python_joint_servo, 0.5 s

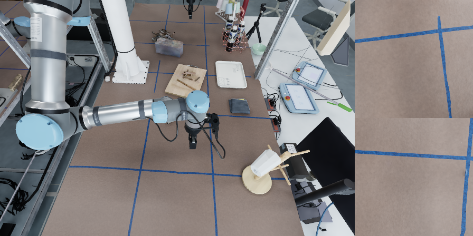R joints 83 -95 105 -91 139 8, 457 -707 224, -2 10 -100, 4 -99 -10, 88. L joints -58 -93 -119 -91 -127 -37, 449 471 221, 4 -3 -100, -14 -99 2, 30. Camera 409 -1132 990, -2 57 -82, 100 5 0
right.servo_j([1.448, -1.660, 1.829, -1.584, 2.422, 0.131])
right.gripper.move(0.088)
left.servo_j([-1.013, -1.624, -2.077, -1.594, -2.208, -0.647])
left.gripper.move(0.030)

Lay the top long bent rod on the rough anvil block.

left.servo_j([-0.736, -1.981, -1.998, -1.437, -2.051, -0.934])
left.gripper.move(0.029)
